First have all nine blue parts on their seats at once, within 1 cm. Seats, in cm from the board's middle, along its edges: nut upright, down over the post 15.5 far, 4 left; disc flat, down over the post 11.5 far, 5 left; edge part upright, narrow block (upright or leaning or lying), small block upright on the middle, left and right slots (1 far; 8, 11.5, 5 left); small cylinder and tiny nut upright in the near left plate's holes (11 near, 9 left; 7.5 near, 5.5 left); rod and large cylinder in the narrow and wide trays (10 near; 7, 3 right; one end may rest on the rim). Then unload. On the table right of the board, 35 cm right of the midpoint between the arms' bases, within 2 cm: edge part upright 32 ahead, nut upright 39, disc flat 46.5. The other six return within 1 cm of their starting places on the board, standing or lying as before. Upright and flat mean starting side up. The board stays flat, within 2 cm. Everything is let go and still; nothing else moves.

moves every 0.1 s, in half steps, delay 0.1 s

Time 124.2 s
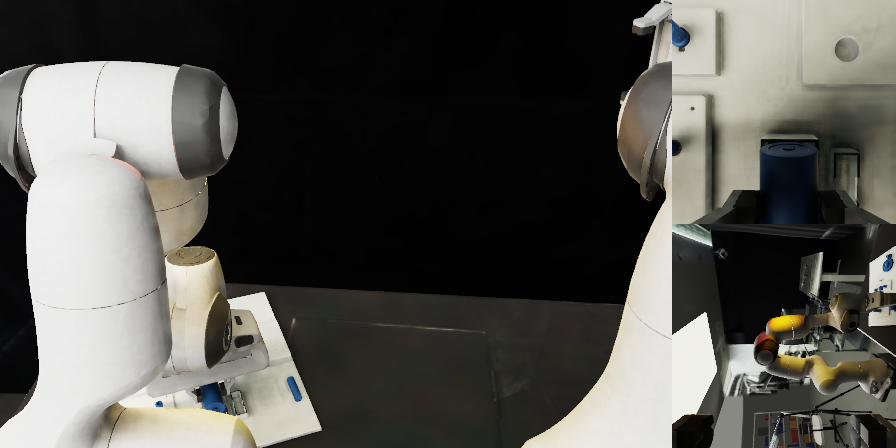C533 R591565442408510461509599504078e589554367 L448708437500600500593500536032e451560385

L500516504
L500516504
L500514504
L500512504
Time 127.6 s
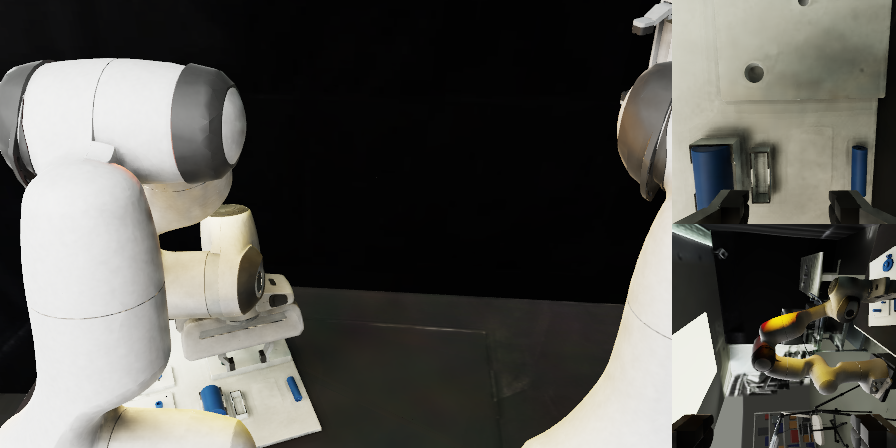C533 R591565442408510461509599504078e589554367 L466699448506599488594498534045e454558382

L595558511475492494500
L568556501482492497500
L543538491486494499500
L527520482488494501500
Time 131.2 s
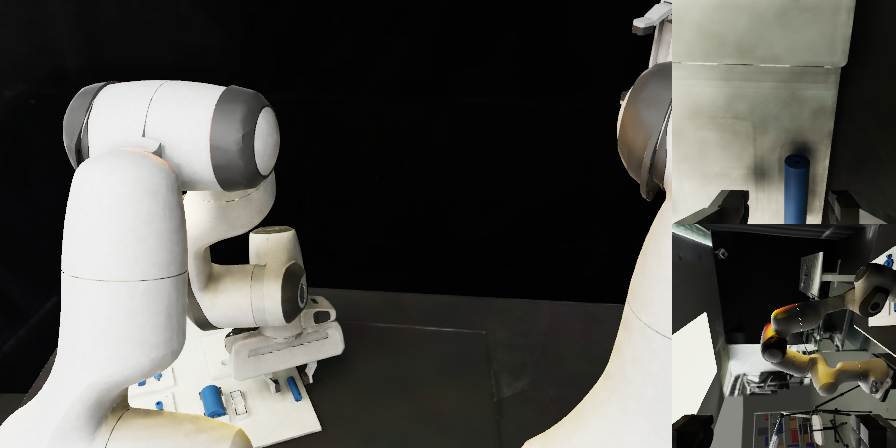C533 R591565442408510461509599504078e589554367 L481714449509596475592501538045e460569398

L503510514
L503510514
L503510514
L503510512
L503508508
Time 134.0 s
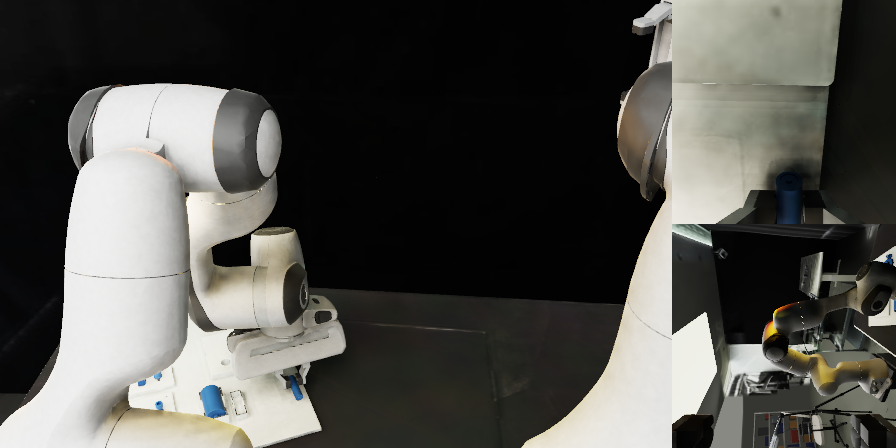C533 R591565442408510461509599504078e589554367 L482715451510597477593500538013e460570399

L485446491502500504490
L473438486505500508490
L436442473516498523490
L403450461523498536490
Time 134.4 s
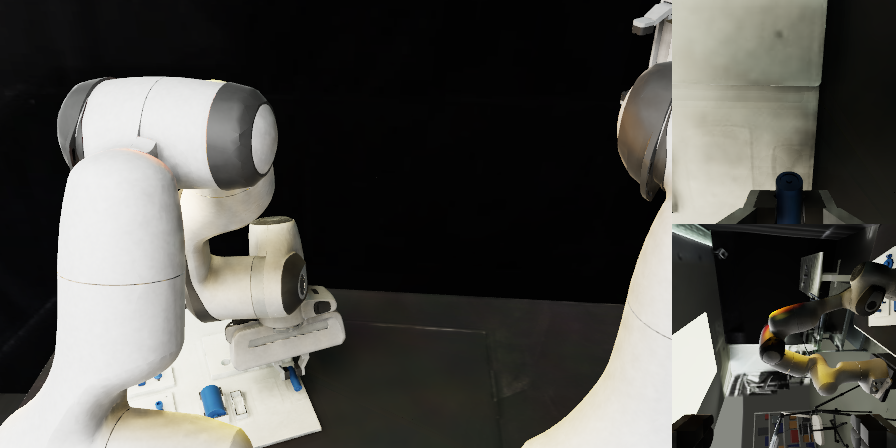C533 R591565442408510461509599504078e589554367 L480709451509597479593500537013e459566394

L388468455529496542490
L392482450531496542490
L416498456522496528490
L439510465516496519490
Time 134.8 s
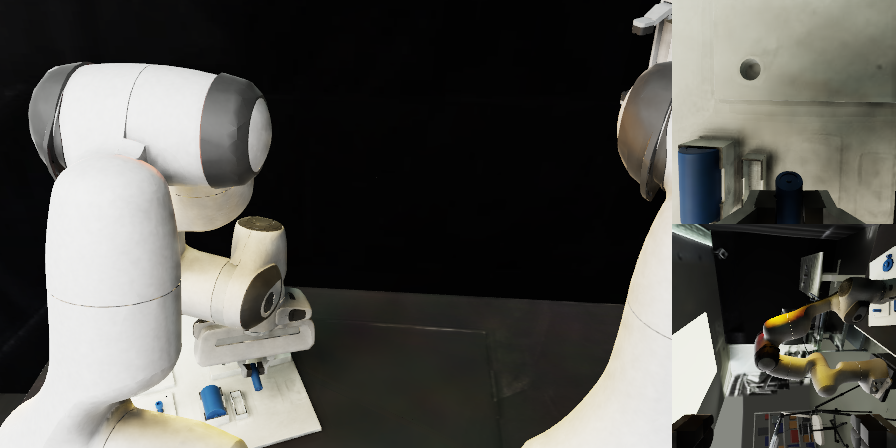C533 R591565442408510461509599504078e589554367 L463704446490599492592513538013e459560386

L466524481509498509490
L483534493506498506490
L496530502504498504490
L500526506
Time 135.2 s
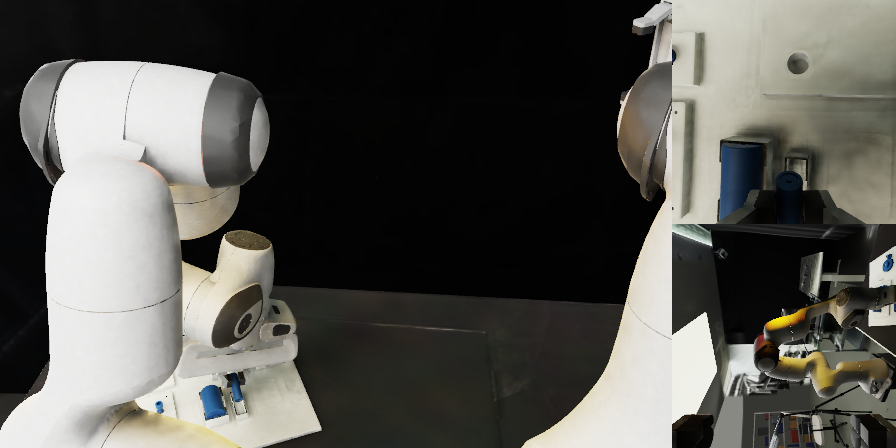C533 R591565442408510461509599504078e589554367 L457705442486599496591515539013e459559384

L500522506
L501520508500498506490
L501518508500498506490
L499518508500498506490
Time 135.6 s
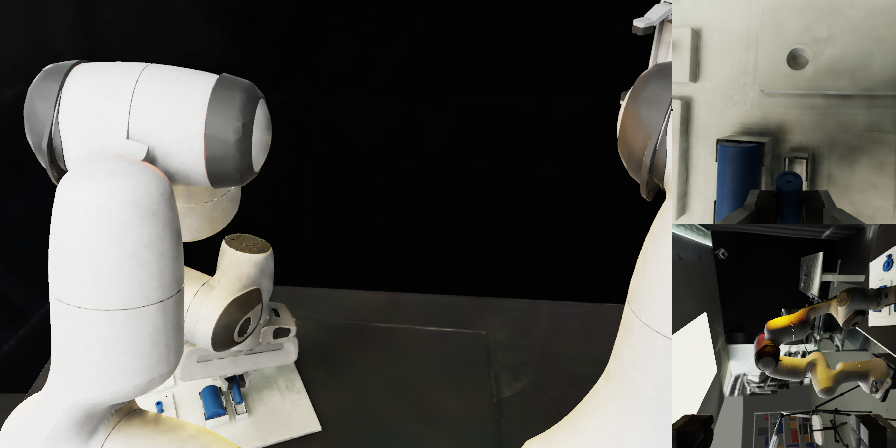C533 R591565442408510461509599504078e589554367 L458707442486599496591515539013e459560385

L499516510
L499512510
L499508510
L498504506
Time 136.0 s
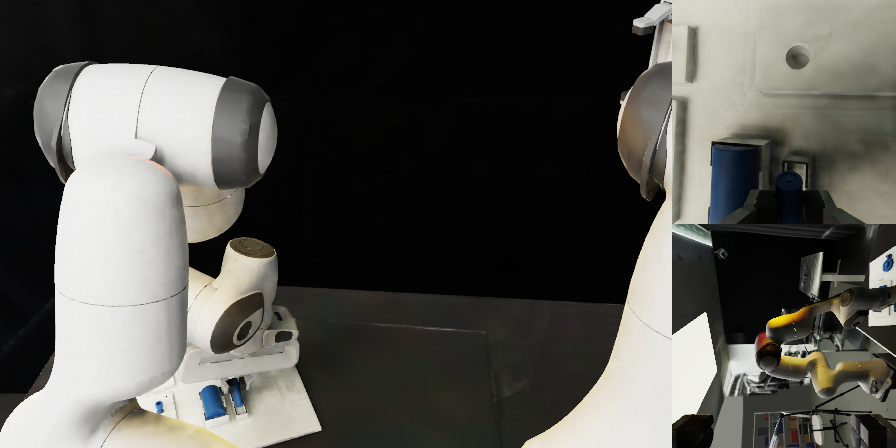C533 R591565442408510461509599504078e589554367 L458708442484599496590517539013e460561387

hold
hold
L500496498
L502496498
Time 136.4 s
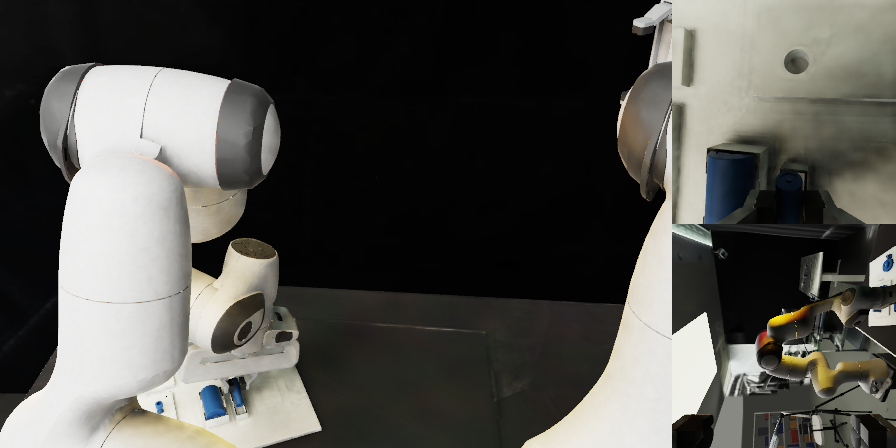C533 R591565442408510461509599504078e589554367 L457709443483599496590517540013e461562388

L502496498
L502496498
L502496498
L502496498
L502496498
L502500498
L502504498
L500508498
L500512496
L500516496
L500520496
L500522494
L500522494
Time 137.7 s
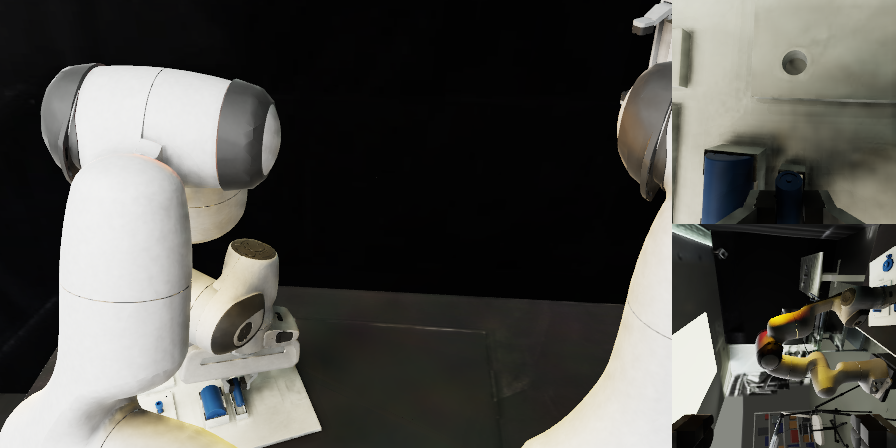C533 R591565442408510461509599504078e589554367 L458710443484599497590516540013e461562389

L500520496
L498518496
L498516498
L498516498
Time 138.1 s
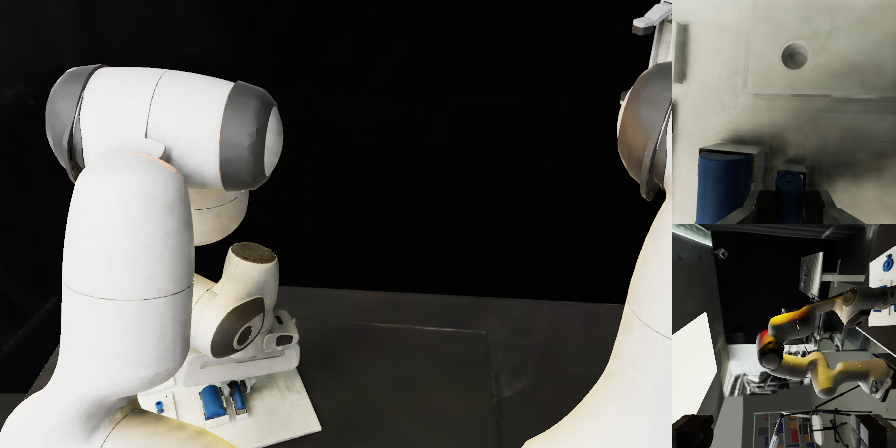C533 R591565442408510461509599504078e589554367 L458711443484599497590516540013e461563390

L498514500
L498514500
L498514500
L498512500
L498512500
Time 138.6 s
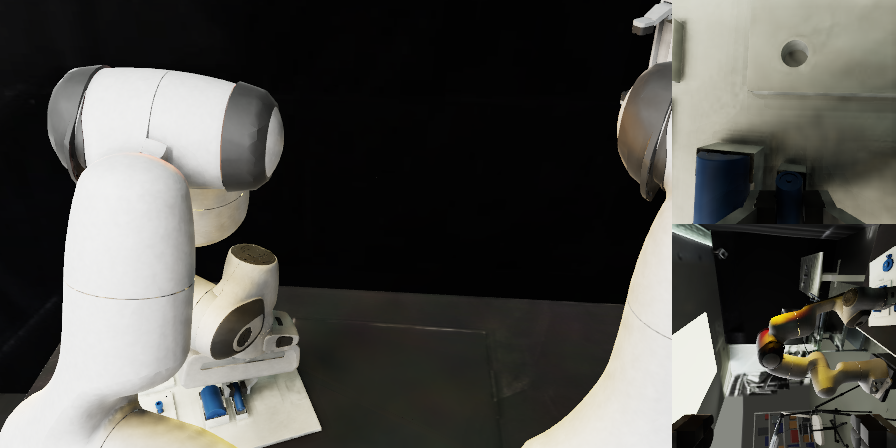C533 R591565442408510461509599504078e589554367 L458712443484599497590516540013e461563390

L498508502
L498504504
L498500504
hold
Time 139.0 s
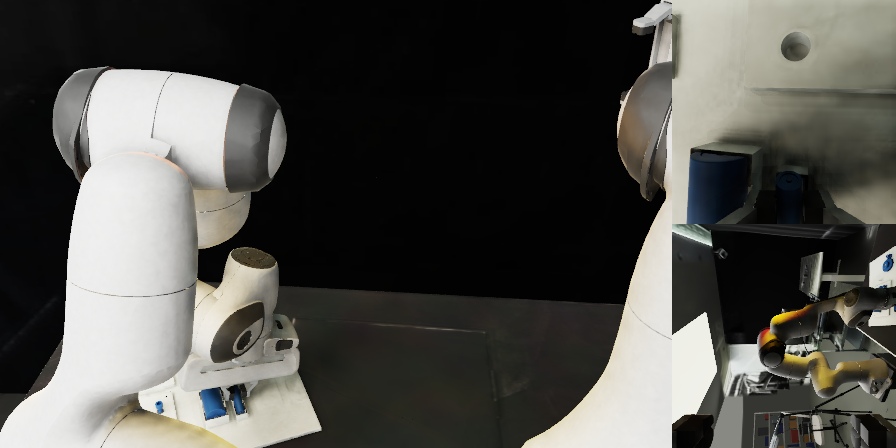C533 R591565442408510461509599504078e589554367 L457713443484599496590517540013e462564392

hold
hold
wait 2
L502496500500500500514
L502492500500500500507
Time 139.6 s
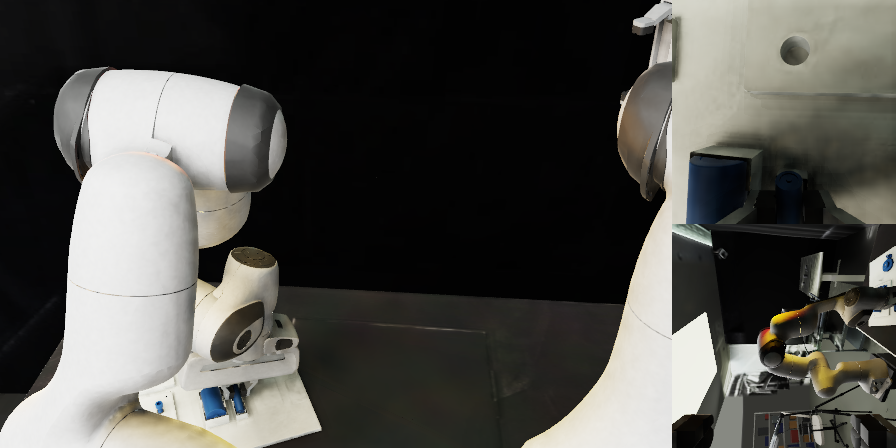C533 R591565442408510461509599504078e589554367 L457713443483599496590517540013e462564392

L502476500500500500506
L502458500
L500432498
L500408496
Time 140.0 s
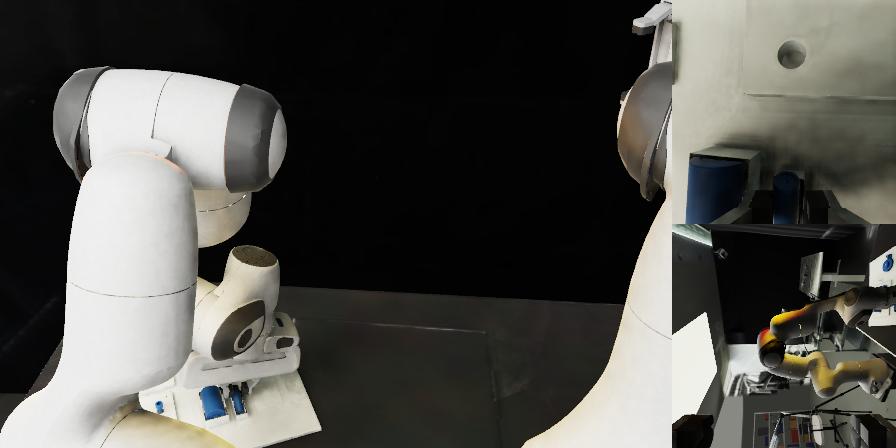C533 R591565442408510461509599504078e589554367 L458712444483599497590517540017e461563390

L488408495500488498500
L477416492502480494500
L457434489501456492500
L441452487501436488500
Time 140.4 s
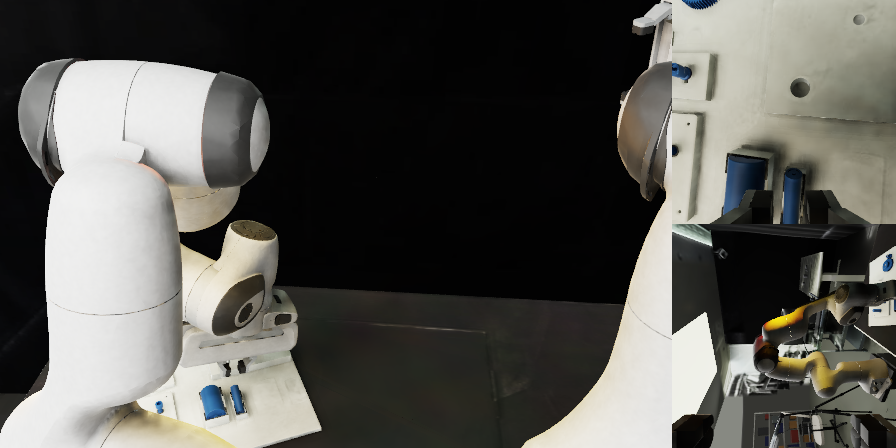C533 R591565442408510461509599504078e589554367 L456701446483598497588517545017e458558383

L427466490503418488500
L421474492503408486500
L419480496505402486500
L420482502507400487500
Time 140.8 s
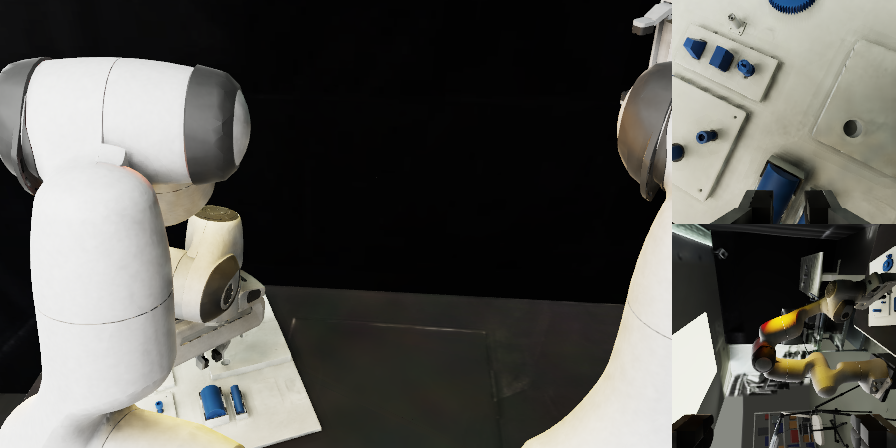C533 R591565442408510461509599504078e589554367 L445698447489599494563512576017e454557379

L420486506507398489500
L421492510509398489500
L419502512509400489500
L413514515509400491500
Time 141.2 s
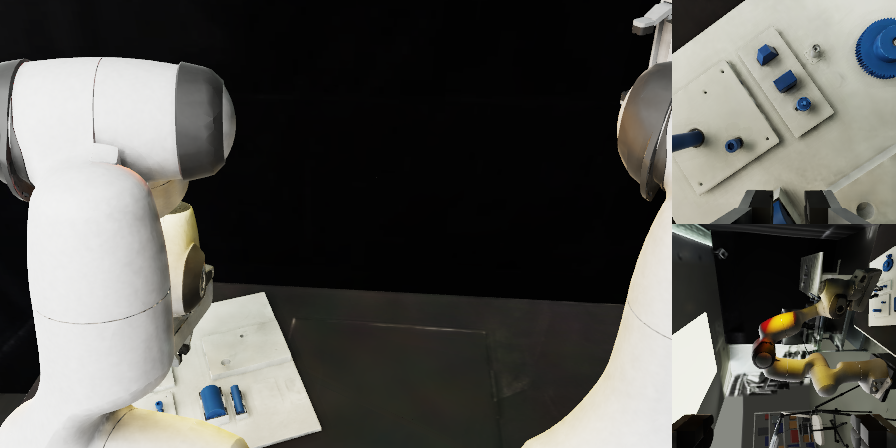C533 R591565442408510461509599504078e589554367 L433696448496600495517505598017e451557380

L409532517510412495500
L407546519508422497500
L425558516504448498500
L441562515502470498500
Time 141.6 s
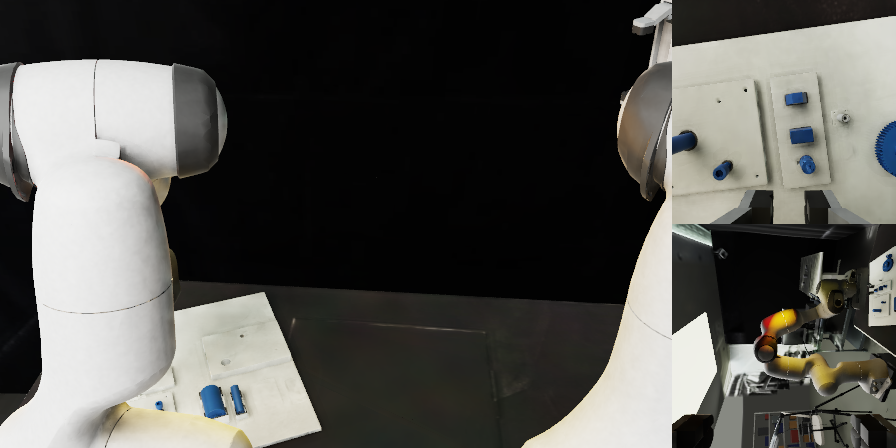C533 R591565442408510461509599504078e589554367 L419698450500600499474500596017e449559384

L469548512502486498500
L489532511502494498500
L499516508
L502506506
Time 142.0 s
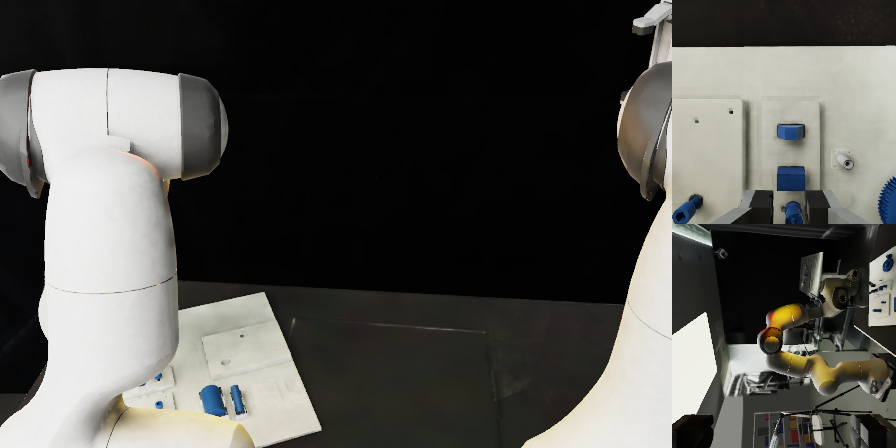C533 R591565442408510461509599504078e589554367 L414705451499600499464501593017e447563391

L502502504504500496500
L502502502504500496500
hold
hold
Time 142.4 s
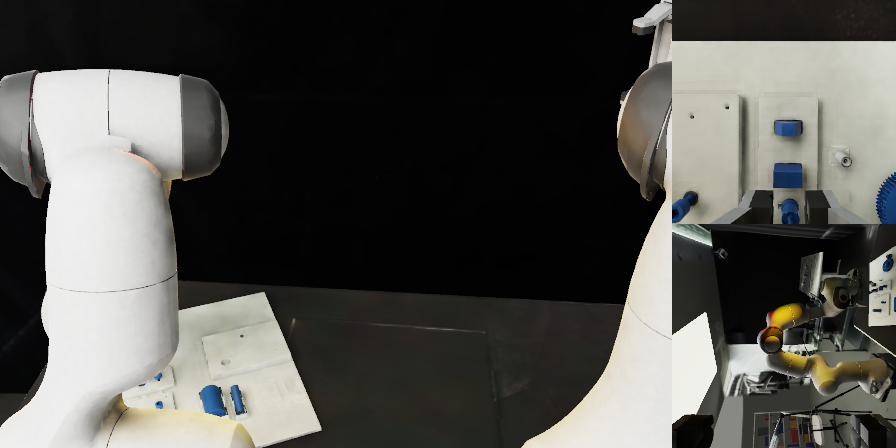C533 R591565442408510461509599504078e589554367 L414705452499600500464500593017e447564392

hold
hold
hold
hold
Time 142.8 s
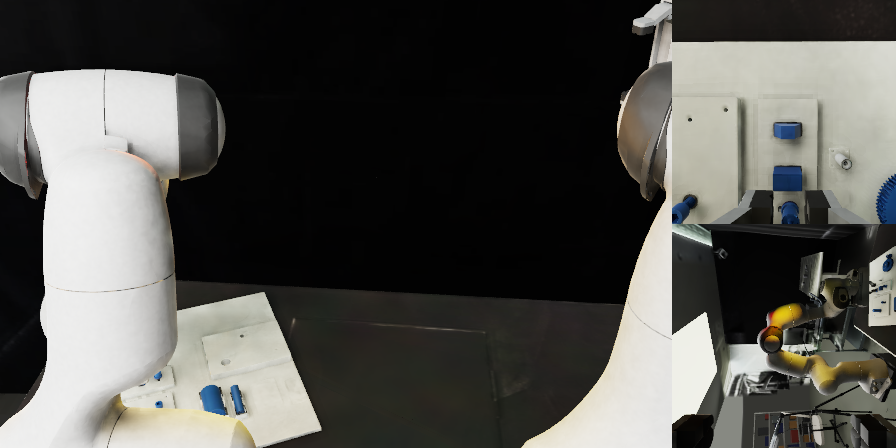C533 R591565442408510461509599504078e589554367 L414705452500600500464500593017e446564392

hold
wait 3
L500510500500500500523
L500520500500500500523
L500530500500500500511
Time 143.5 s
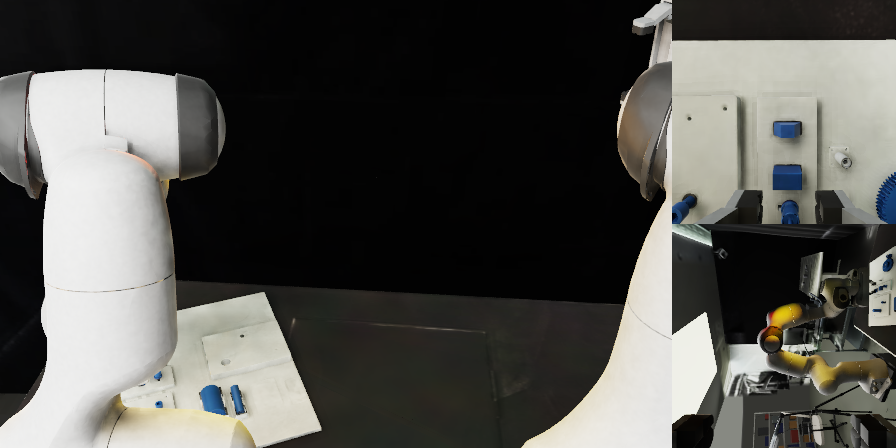C533 R591565442408510461509599504078e589554367 L414706452501600501465500593036e446564392

L498538498
L496536500
L494534502
L494526504
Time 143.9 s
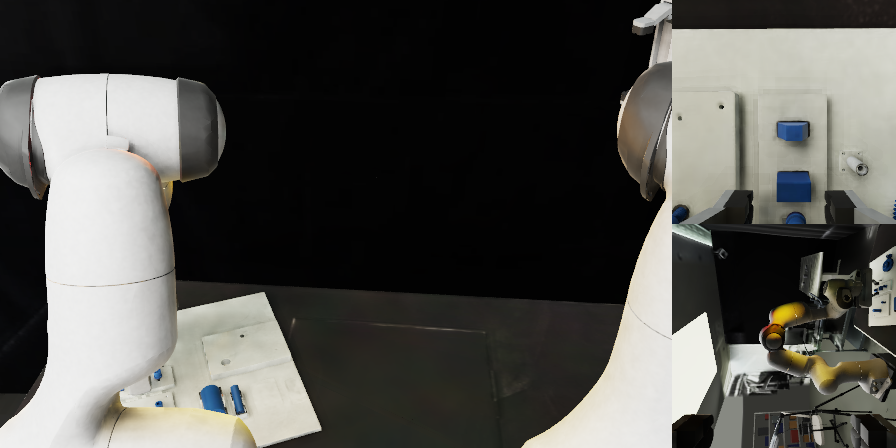C533 R591565442408510461509599504078e589554367 L414710451501600501465500593040e446566395

L494520506
L496512506
L496506506
L496504504
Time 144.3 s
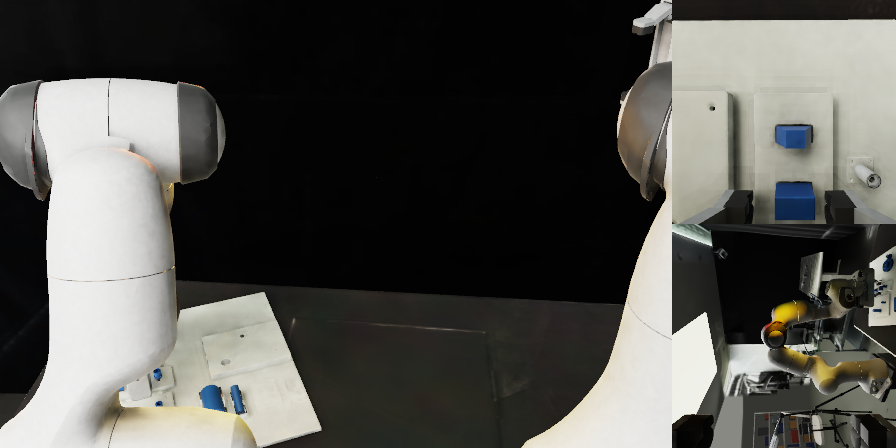C533 R591565442408510461509599504078e589554367 L414713451500600500465500593040e445568397

L496502504
L496502504
L498502504
hold
hold
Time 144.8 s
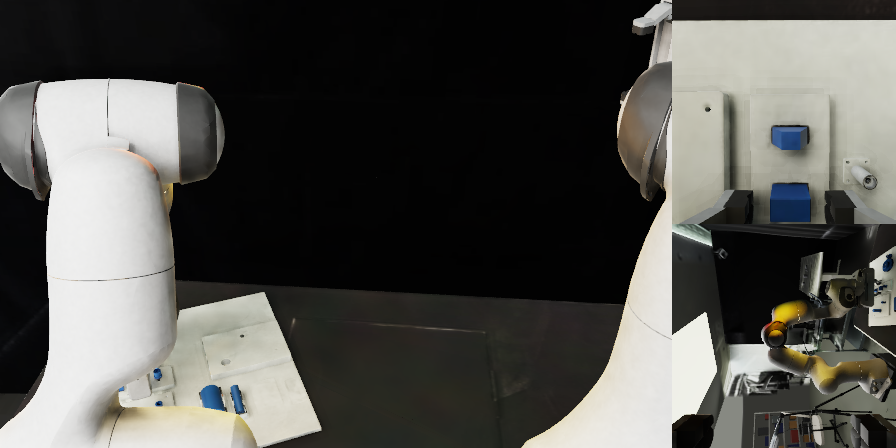C533 R591565442408510461509599504078e589554367 L414713451500600501464500593040e445568398

hold
hold
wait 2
L500498498500500500492
L500498498500500500492
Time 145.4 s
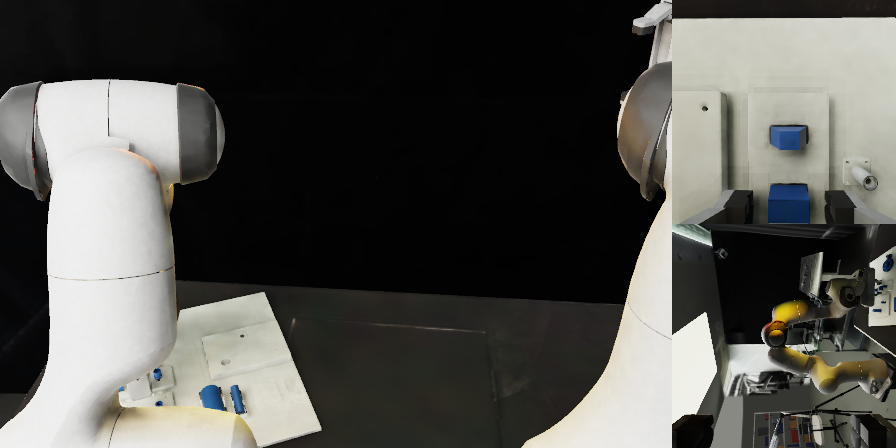C533 R591565442408510461509599504078e589554367 L414713452500600500465500594037e445569398

L500498498500500500484
L500498498500500500484
L500498498500500500485
L500498498500500500487
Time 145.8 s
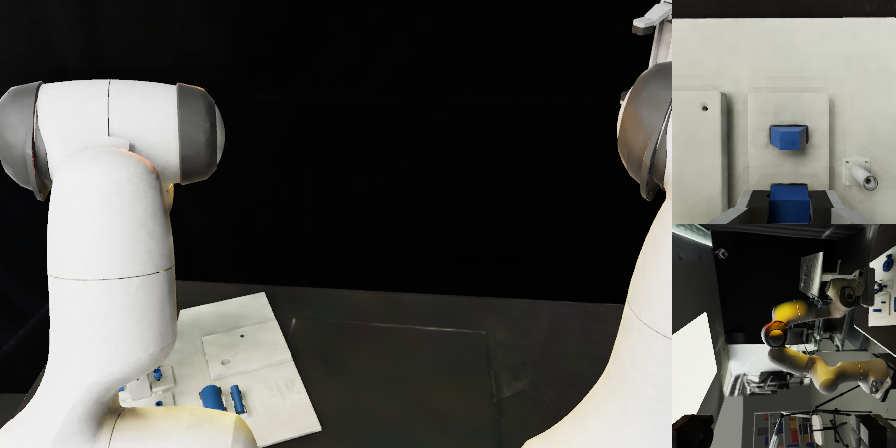C533 R591565442408510461509599504078e589554367 L414713452500600500465500594020e445569398

L500500498500500500492
L500498498500500500492
L500496498500500500492
L500492496
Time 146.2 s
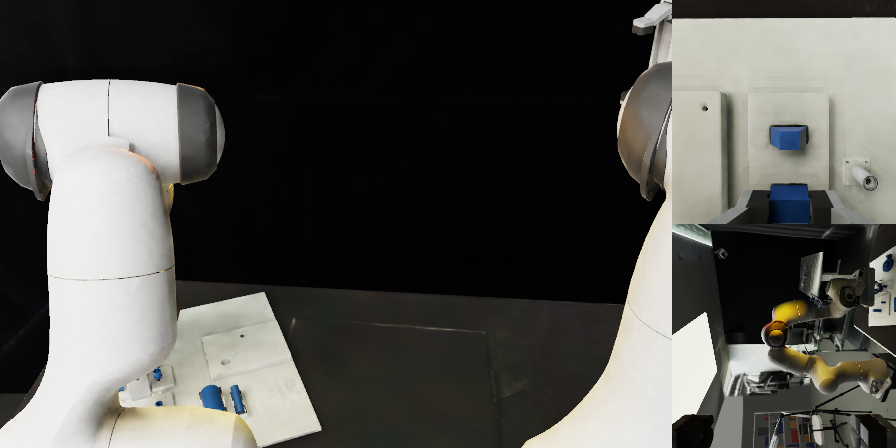C533 R591565442408510461509599504078e589554367 L414713452500600500465500594020e445568398

L500484496
L500476496
L500468498
L500458498
L500462496
L500466496
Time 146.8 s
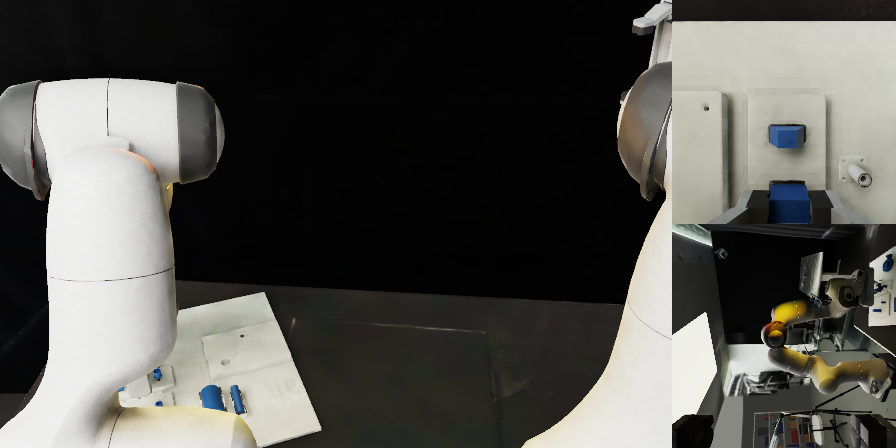C533 R591565442408510461509599504078e589554367 L414712452501600501464500593020e445568397

L502472496
L502476496
L502478496
L504482496
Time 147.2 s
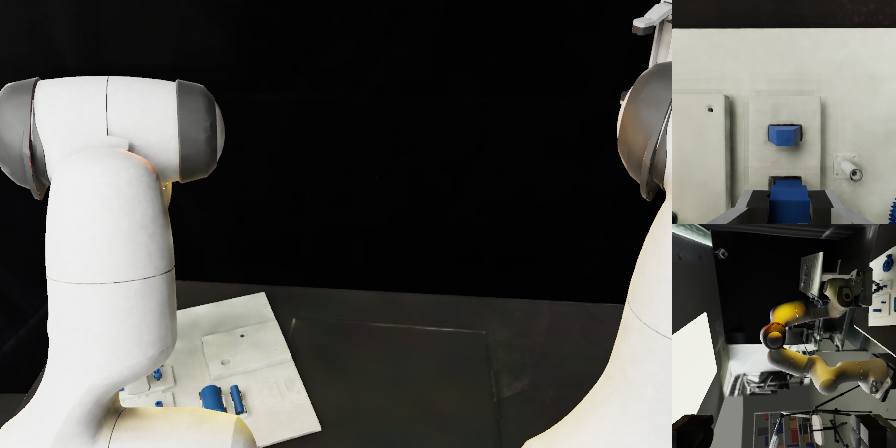C533 R591565442408510461509599504078e589554367 L413710452501600501465499594020e445567396

L507488491
L509496491
L508502493
L504504498
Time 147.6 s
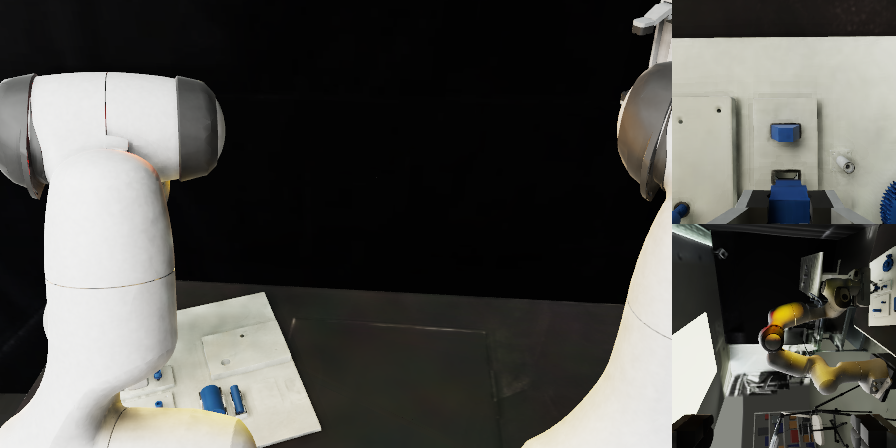C533 R591565442408510461509599504078e589554367 L414707452500600501465499594020e446565394

L500504500
L498504502
L496504502
L496504502
L496504502
L496504502
L496504502
L496504502
L496504502
L496488502
L496474502
L498454504
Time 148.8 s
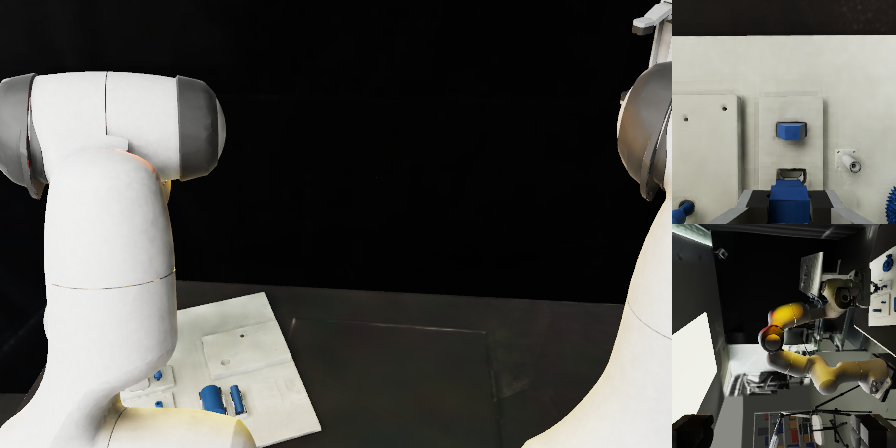C533 R591565442408510461509599504078e589554367 L414707451500600500465500594020e446564393

L504432504
L536430501502506498490
L566436495502510496490
L619450479502526496490
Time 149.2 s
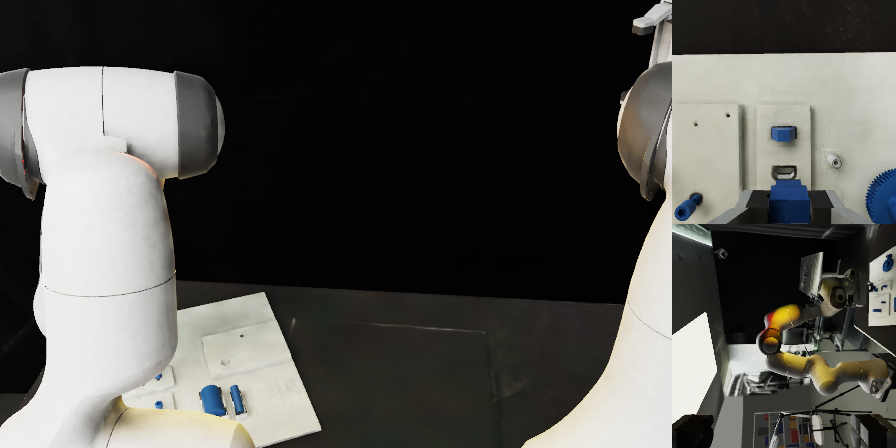C533 R591565442408510461509599504078e589554367 L413701452499600500466500594020e447562389

L658460466500540498490
L689466457500554498490
L707468456502564496490
L711472455504568496490
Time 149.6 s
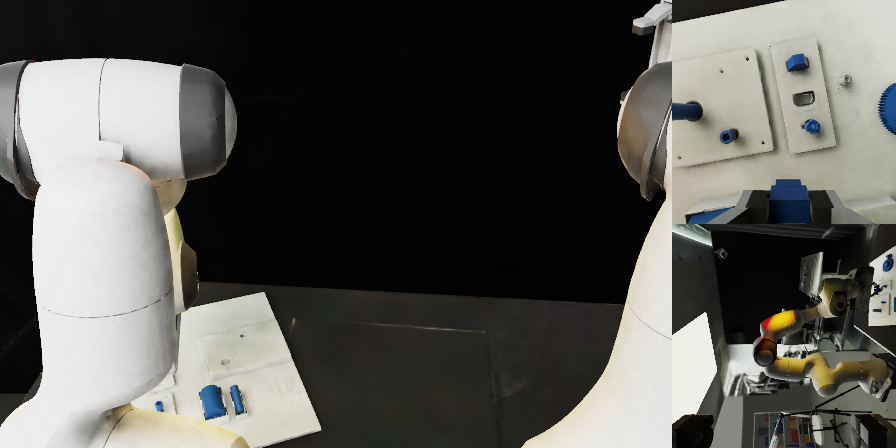C533 R591565442408510461509599504078e589554367 L434697450499600498486502599020e452557381

L709474456504572496490
L703478456504572498490
L701482458504574498490
L700486460504574498490
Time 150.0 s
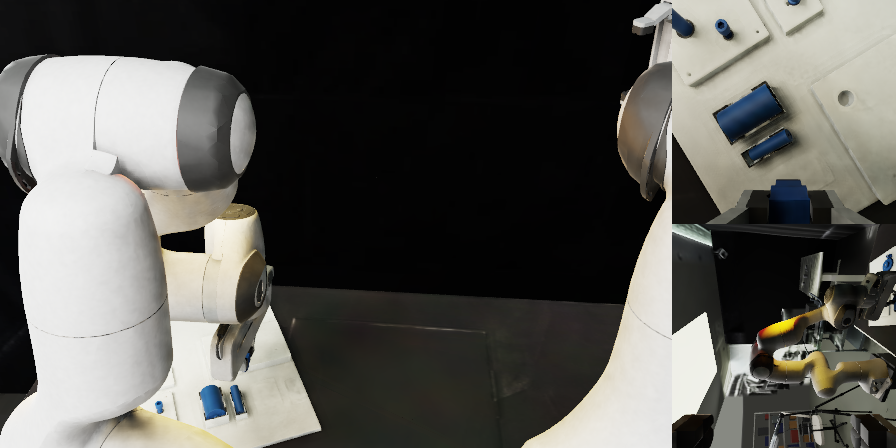C533 R591565442408510461509599504078e589554367 L466694445500600498523502597020e458555374

L698490462504574498490
L696492467502576498490
L696494473502578498490
L697502477500578498490
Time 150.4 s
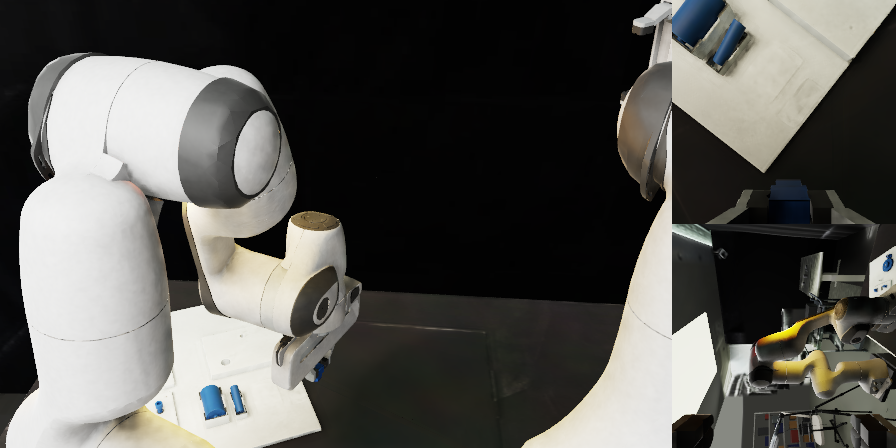C533 R591565442408510461509599504078e589554367 L497693438500600500556500583020e465555372

L701510478498578500490
L703520480498576500490
L705526480496574500490
L707530480496572500490
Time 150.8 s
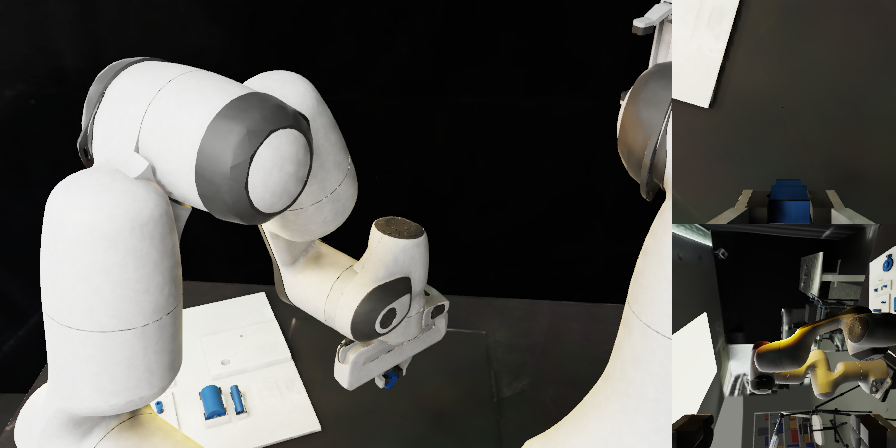C533 R591565442408510461509599504078e589554367 L526692433501600501582499557020e473557373

L707532482496570500490
L709534482496566500490
L711536481496564500490
L713540481498558500490
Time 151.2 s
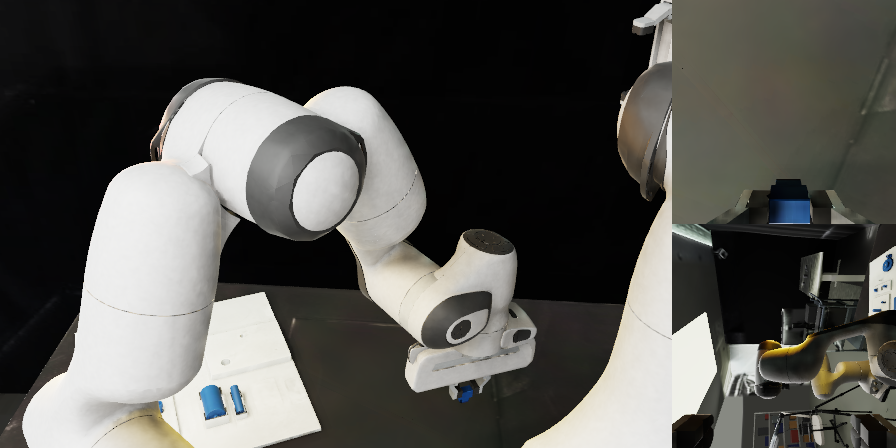C533 R591565442408510461509599504078e589554367 L556694428500600500596500527020e486565379

L715544479498552500490
L701552482498540500490
L687556483496530500490
L652556490496520500490
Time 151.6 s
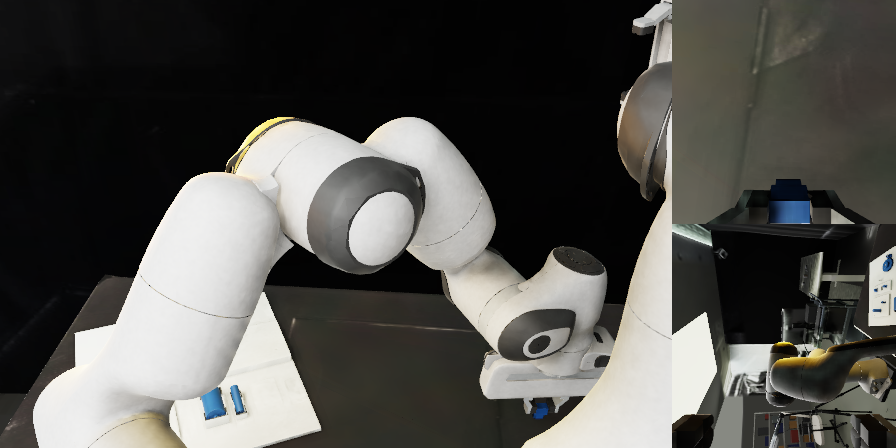C533 R591565442408510461509599504078e589554367 L584699424500600501600500505020e499577383

L622552494496514500490
L578550500498510500490
L546546502498508500490
L526530504
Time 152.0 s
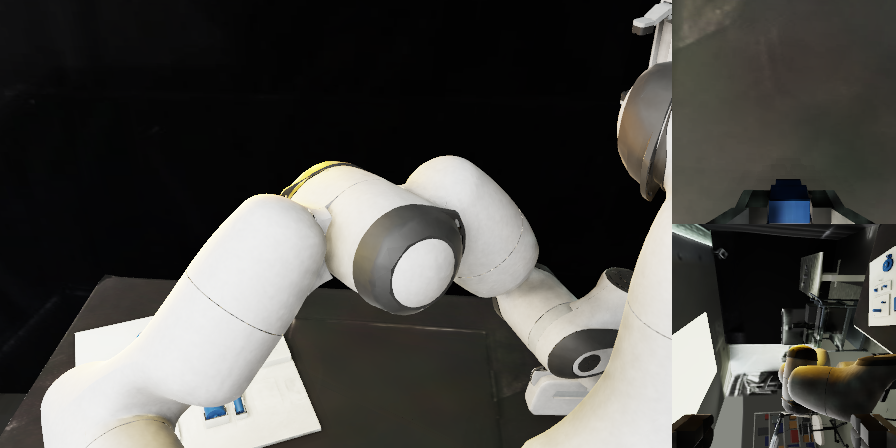C533 R591565442408510461509599504078e589554367 L600706422499600500600501500020e509589385

L516516503
L514504501
L512498499
L512498497
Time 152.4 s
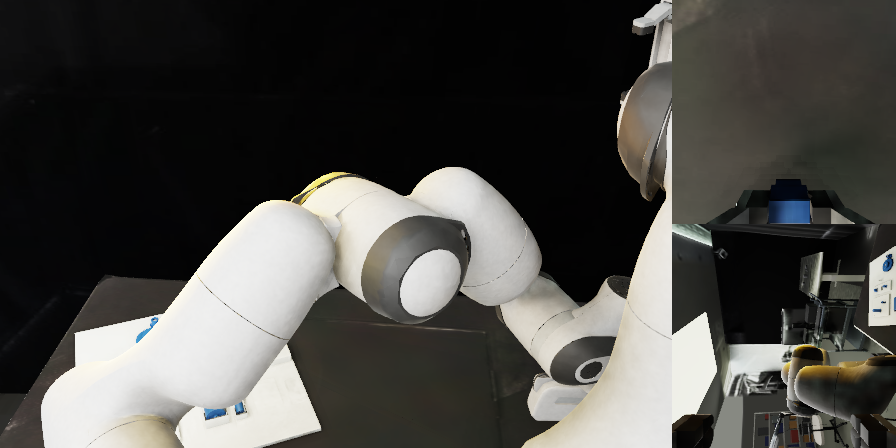C533 R591565442408510461509599504078e589554367 L601709423499600499600501500020e511592386

L510498497
L510498497
L508500495
L506502498
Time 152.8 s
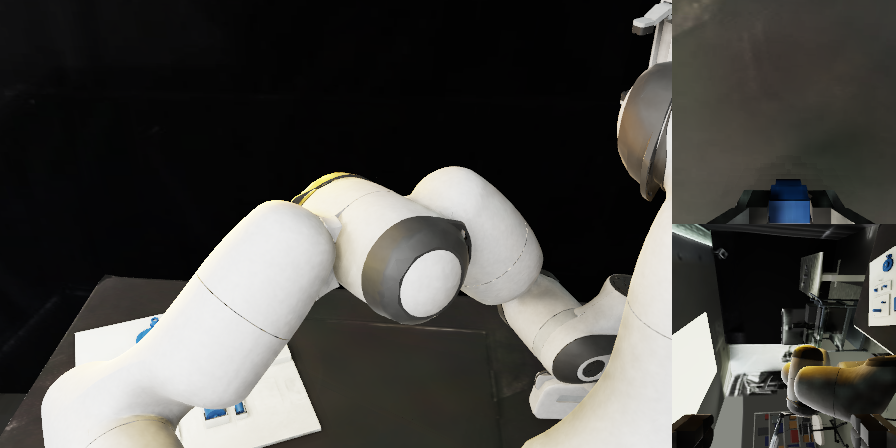C533 R591565442408510461509599504078e589554367 L602709423499600499600501498020e511592386

L504504498
L502504500
hold
hold
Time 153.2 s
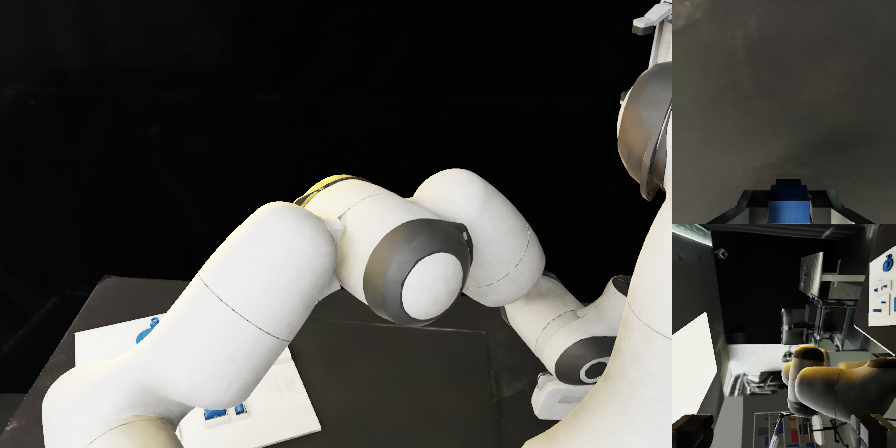C533 R591565442408510461509599504078e589554367 L603709423499600499600501497020e512593386

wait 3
L498504500
L498510500
L498516500
L500520500
L500520500
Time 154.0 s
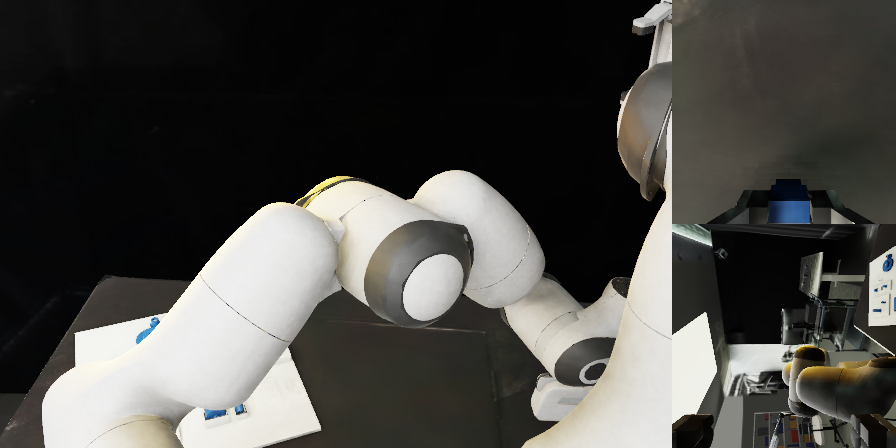C533 R591565442408510461509599504078e589554367 L603710423499600499600501497020e512594386

L502520500
L504516502
L506514502
L506512502
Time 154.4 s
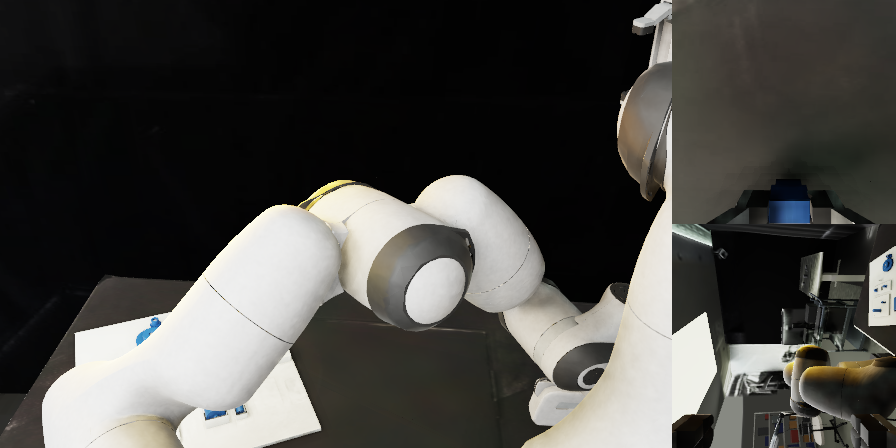C533 R591565442408510461509599504078e589554367 L602713422498600498600502497020e513595387

L506512502
L506510502
L506510502
L506510502
